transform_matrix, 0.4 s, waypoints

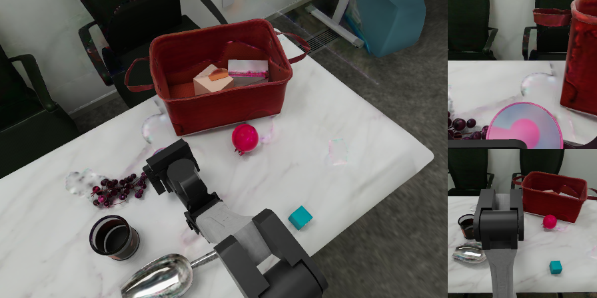R 485 -165 48, 89 -30 -34, -32 -95 0, 68. Camera 170 19 771, 27 -39 -88, -82 -57 0
matrix: 0.328 -0.321 0.889 0.485 -0.106 -0.947 -0.303 -0.165 0.939 0.005 -0.344 0.048; gripper: 0.068

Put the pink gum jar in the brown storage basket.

matrix: 0.331 -0.343 0.879 0.482 -0.110 -0.939 -0.325 -0.170 0.937 0.010 -0.348 0.079; gripper: 0.027
